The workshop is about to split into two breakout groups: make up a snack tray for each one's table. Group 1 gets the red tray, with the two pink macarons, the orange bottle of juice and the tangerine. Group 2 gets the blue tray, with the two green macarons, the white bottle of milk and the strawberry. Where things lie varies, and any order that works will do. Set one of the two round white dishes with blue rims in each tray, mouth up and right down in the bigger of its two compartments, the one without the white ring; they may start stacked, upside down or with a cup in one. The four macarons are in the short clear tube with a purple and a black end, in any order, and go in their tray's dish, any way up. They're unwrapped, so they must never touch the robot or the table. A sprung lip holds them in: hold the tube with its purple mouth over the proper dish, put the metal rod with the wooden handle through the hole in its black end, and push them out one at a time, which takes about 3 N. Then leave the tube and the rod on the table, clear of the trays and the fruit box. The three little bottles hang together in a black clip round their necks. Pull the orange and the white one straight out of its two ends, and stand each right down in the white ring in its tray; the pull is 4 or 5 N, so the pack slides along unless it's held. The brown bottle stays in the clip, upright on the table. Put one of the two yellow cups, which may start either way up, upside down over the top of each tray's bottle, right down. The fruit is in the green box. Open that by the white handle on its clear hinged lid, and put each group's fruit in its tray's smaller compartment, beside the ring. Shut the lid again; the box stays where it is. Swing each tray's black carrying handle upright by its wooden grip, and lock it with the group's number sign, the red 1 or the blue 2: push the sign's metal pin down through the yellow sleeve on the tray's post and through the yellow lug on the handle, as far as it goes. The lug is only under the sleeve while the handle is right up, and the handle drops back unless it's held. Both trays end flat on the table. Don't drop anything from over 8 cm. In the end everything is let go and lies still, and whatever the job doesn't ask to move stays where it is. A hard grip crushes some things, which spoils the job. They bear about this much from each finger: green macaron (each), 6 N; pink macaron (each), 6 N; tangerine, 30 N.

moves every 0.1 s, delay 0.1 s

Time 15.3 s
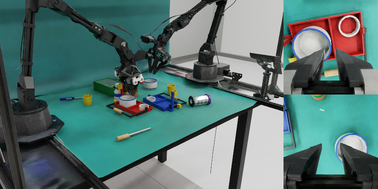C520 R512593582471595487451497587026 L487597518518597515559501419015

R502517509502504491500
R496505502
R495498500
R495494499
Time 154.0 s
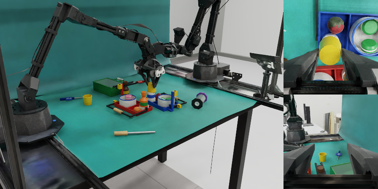C520 R508559578410480460460495592053 L508596538517597518566503425035

L498502499
hold
hold
hold
L501494501501500498514
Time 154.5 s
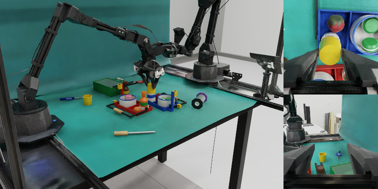C520 R508559578410480460460495592053 L507596538516597518566503425035

L502489502502500497514
L493474502502499498511
L484459501501498499500
L464456503499494501500
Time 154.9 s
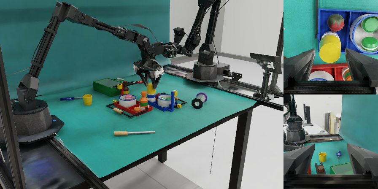C520 R508559578410480460460495592053 L507594537517597518566503425048

L445462508497490503500
L432470511496487504500
L429473510495485504500
L429480503494485504500
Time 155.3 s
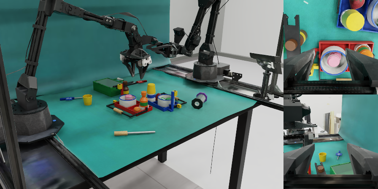C520 R508559578410480460460495592053 L489583539510598515573503432049

L428489497494486504500
L429500492494485504505
L429509489493485504505
L433518485493485504500
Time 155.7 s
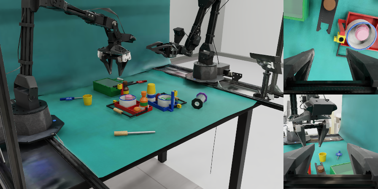C520 R508559578410480460460495592053 L462582537501600507585503447053

L436523483494485503500
L444526483495486502500
L450526484496487501500
L466522492499490500500
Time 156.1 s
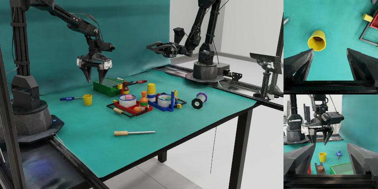C520 R508559578410480460460495592053 L442591531497600501592503461053

L482518499501493499500
L493510501501497499500
L496505501
L497502500
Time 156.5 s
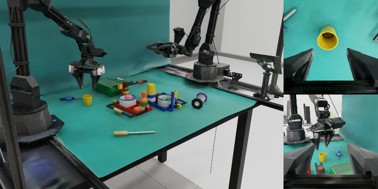C520 R508559578410480460460495592053 L438595530498600502594503466053

L497502500
L497502499
L497502499
L498501500
hold
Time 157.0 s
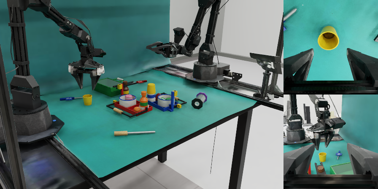C520 R508559578410480460460495592053 L437595530498600502594502467053

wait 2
L498512498499500501500
L497523496498500502500
L498527497
L499525499
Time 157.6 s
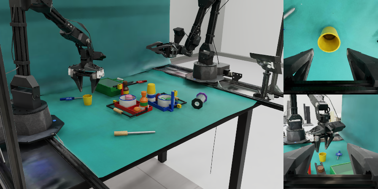C520 R508559578410480460460495592053 L437601530497600500594503467053

L500520501501500500500
L501516503
L500509503
L500505500
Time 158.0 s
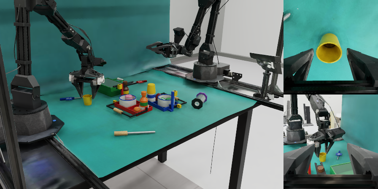C520 R508559578410480460460495592053 L437606530497600501594503467053

hold
hold
hold
hold
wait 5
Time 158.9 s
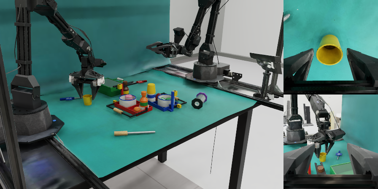C520 R508559578410480460460495592053 L437607530497600501594503467053

L500500500501500499475
L500500500501500499475
L500499500500500500486
L500499501500500500491
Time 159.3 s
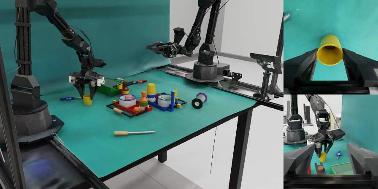C520 R508559578410480460460495592053 L437607530497600501594503467038

L500499501500500500491
L500499501500500500491
L505475507505501498490
L510450513511501495490
L525440521520505490490
L537443525526508487490
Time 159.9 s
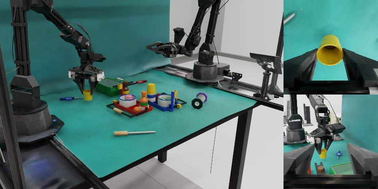C520 R508559578410480460460495592053 L438596533501599511594502467038

L547446524529511485490
L551445521530512484490
L550442515530512484490
L547443510528512484490
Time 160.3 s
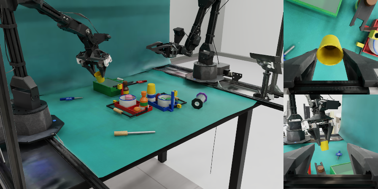C520 R508559578410480460460495592053 L454580541522588542590499456038

L546449504527512483490
L546455501527512483490
L546463497527511481490
L546468493528512480490
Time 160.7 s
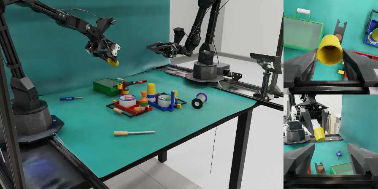C520 R508559578410480460460495592053 L468566543544564562583497445038

L541474488527511480490
L536478484526511480490
R486488486500498501500 L530479479525510479490
R473476471499495502500 L526480474524510479490
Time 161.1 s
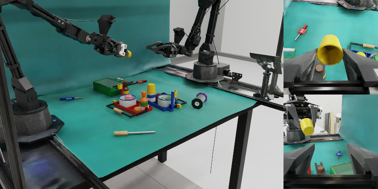C520 R508559578410481460460495592053 L479559540562534571576497435038

R468474454502491497500 L520490472520509481490
R470480445505489491500 L516500471518508483490
R479484440507488487500 L510508474516506485490
R486481438507487487500 L506512476515505485490
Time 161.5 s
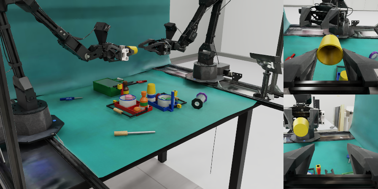C520 R497555560415494448449494586053 L486557531573498569568497427038

R495488441509488485500 L501509483512503488490
R501495444511489483500 L498504487510502490490
R501497458508492488500 L499502492505501495490
R497496471504495493500 L501502495502501498490
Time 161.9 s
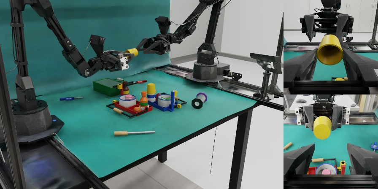C520 R496556542423516438437495578053 L486559528573481566567497426038

R494494485501498498500 L502503496
R495491492 L502503496
R497489496 L502503496
R497488497 L502503497
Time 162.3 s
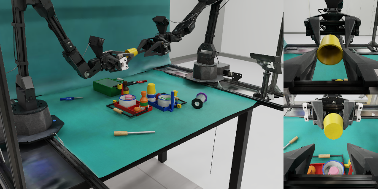C520 R496557538426522437435496576053 L486559527573480566567497425038

R497488497 L502502497
R498490498 L501501498
R498494499
R499495499
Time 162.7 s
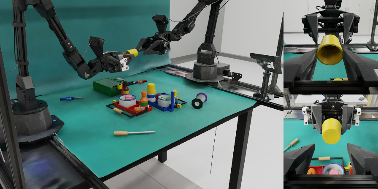C520 R495556537426521437435496576053 L486559527573480565566497425038

R500497500
R500498500
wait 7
R490502492
R481505484
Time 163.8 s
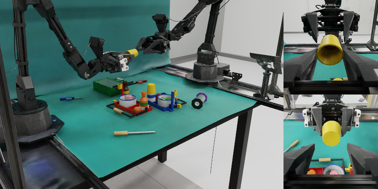C520 R495554536425520436435496576053 L486559527573480565566498425038

R480508484501501499500
R484509487
R492507493
R496506497
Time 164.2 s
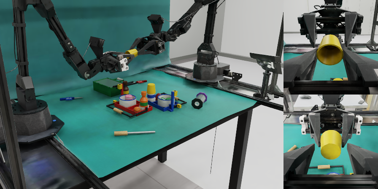C520 R489555532425519437435496576053 L486559527573480565566498425038

R498506499
R499506500
R499506500
R499506500
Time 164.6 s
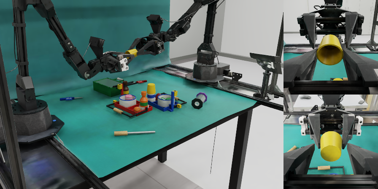C520 R488555531425520437435496576053 L486559527573480565566498425038

R499504500
R500503500
hold
hold
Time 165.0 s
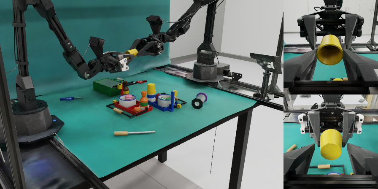C520 R488556531425520437435496576053 L486559527573480565566498425038

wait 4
R500500500500500500470
R500500500500500500470
R500500500500500500483
R500500500500500500490
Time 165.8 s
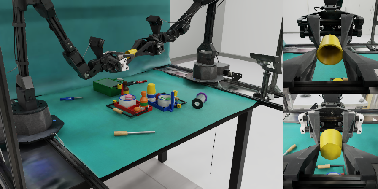C520 R488556531425520437435496576035 L486559527573480565566498425038

R500500500500500500490
R500500500500500500490
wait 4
L500500500500500500517
L500500501500500500517
L500500500500500500512
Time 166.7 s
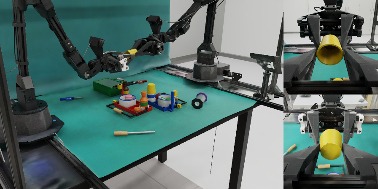C520 R488556531425520437435496576034 L486559527573480565566498425053

hold
hold
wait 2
L482504487
L464507475499499501500
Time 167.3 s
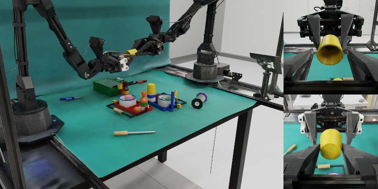C520 R488556531425520437435496576034 L485560525573480565566498425054

R493496491502500497490 L445504483500493500500
R485492482504499494490 L436501497501488499500
R483500474509499487490 L429501510501482499500
R484511471514498480490 L428501514500479499500
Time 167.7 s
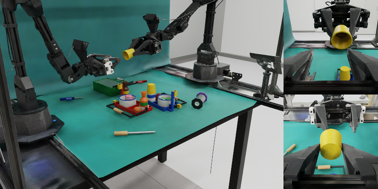C520 R484555527427530438435497576034 L465561522566480573574498433054

R491518471516498476490 L442502511500483500500
R495520474517498476490 L455503509500486500500
R501521479518499476490 L474504505499492500500
R506521482519499475490 L488503502499496500500
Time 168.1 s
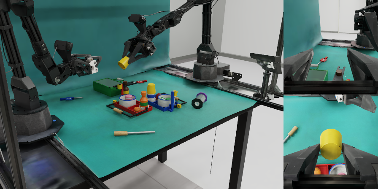C520 R481564517442562447433500574034 L448561525552479583584498447054

R512522487520499475490 L496502500
R516523491521500475490 L497503500
R521522495522500474490 L498503500
R525520499522500475490 L498502500
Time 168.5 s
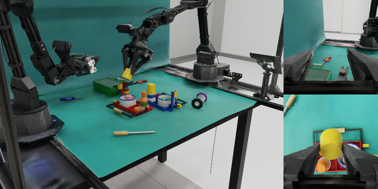C520 R484573514464586464432502574034 L448561525551479583585497447054

R533518508524500474490 L499503500
R540517515525500474490 L499502500
R532513513519500481490 L499502500
R521509507511500489490
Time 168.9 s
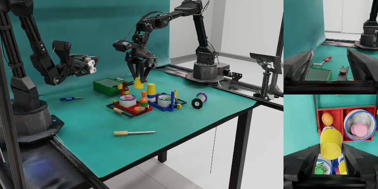C520 R497583517497600496432501574034 L447561525551479584585497448054

R510501502504501496490
R504496500
R501493499
R501493499
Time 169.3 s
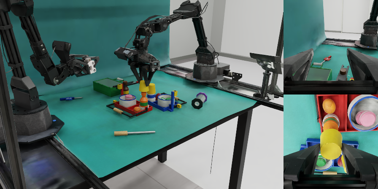C520 R499586518501600500433501574034 L447561525551479584585497448054

R501492500
R501492500
R501493499
R500493499
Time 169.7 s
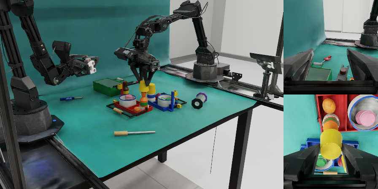C520 R499586518501600500433501574034 L447561525551479584585497448054

R500493499
R500494500
R500495500
R500496500
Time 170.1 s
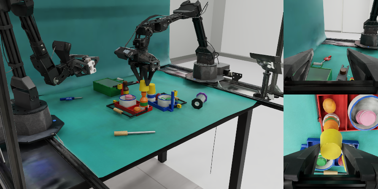C520 R499585518501600500433501574034 L447561525551479584585497448054

R500497500
hold
hold
hold
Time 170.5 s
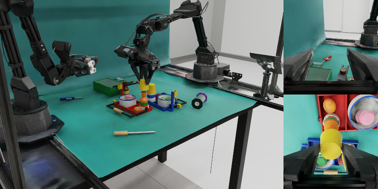C520 R499584518501600499433501574034 L447561525551479584585497448054

hold
R503513502501499499490
R506524504502499498490
R505528503
R502528501501500499490
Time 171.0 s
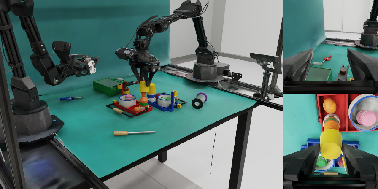C520 R499587518501600499433501574034 L447561525551479584585497448054

R501527501
R501527501
R501525501502500499490
R501523501
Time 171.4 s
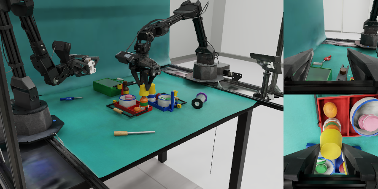C520 R499591517499600497433501574034 L447561525551480584585497448054

R502520501
R502517503502500498490
R502516504502500498490
R503515504503500498490
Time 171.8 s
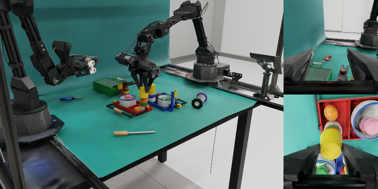C520 R499592516498600496433501574034 L447561525551480584585497448054

R502514504503500498490
R503514504503500497490
R503512504502500498490
R501508503
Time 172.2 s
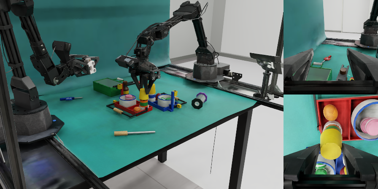C520 R499594517499600498433501574034 L447561525551479584585497448054

R500504501
R500502500
hold
hold
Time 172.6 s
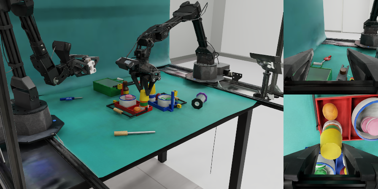C520 R499596517500600498433501574034 L447561525551479584585497448054

hold
R498495499499500501514 L499491500503500499500
R498490499498500501514 L499481499506500497500
R504473505498496500507 L500473504506499497500
R510457512498492499500 L503468509504499499500
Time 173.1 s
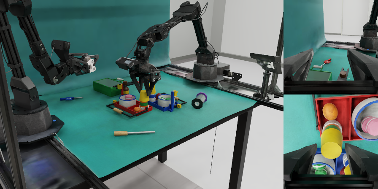C520 R500595517500600498432501573046 L447557525550476583585497447054

R518449523495479496492 L499485524497494509500
R525451532492467493492 L494503536491488519500
R530461536489462491489 L485524546487485526500
R532467536487461491492 L480535549485484529500
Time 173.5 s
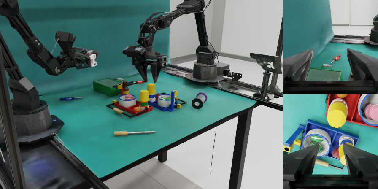C520 R508582526510599494410512543035 L445559534545493589589511456054

R536484532485461491492 L473539548484485530500
R537498529484462492500 L472539544482487529500
R536517525483464494495 L469539538480490528500
R534529523481467496500 L468539534479493526500
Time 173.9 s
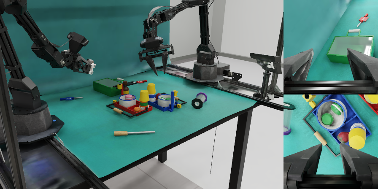C520 R520582536526596486404525491027 L434575548526528592586537464054

R533537522480471500500 L467538528477497524500
R532540523480474502500 L467537523475499522500
R526538520481476506500 L469535515473503519500
R520536517481478508500 L472533510472507515500
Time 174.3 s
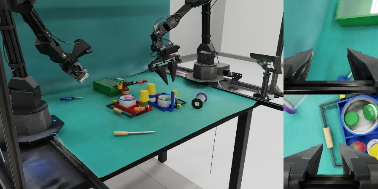C520 R530594542531592476413517454025 L424588553513558580574548453054

R511527506486486508500 L475528505472512511500
R505520498491494506500 L478524501472516508500
R503511495495498503500 L485516496473518499500
R504505497 L489509493475521495500
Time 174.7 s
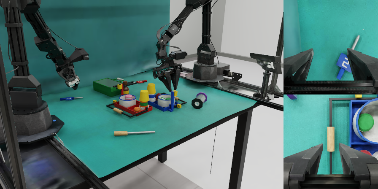C520 R533602544526591466421499438025 L415600552514585551556536425054

R505503499 L494503487477523489500
R504503499 L497500481479524486500
R504503499 L499499487487518487500
R504502499 L500499496495512490500
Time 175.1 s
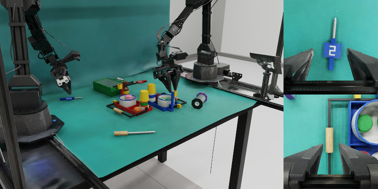C520 R533603543525590465422498438025 L412605545537592515530503405054

R504502500 L501496503500506494500
R503502500 L502494505502502496500
R502501500 L502492506502501498500
L501492507
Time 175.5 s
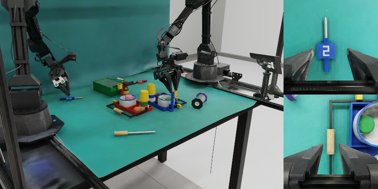C520 R534604543526590465422499438025 L412606544542590512526501403054

L500493506
L500492506
L501494504
L500496503
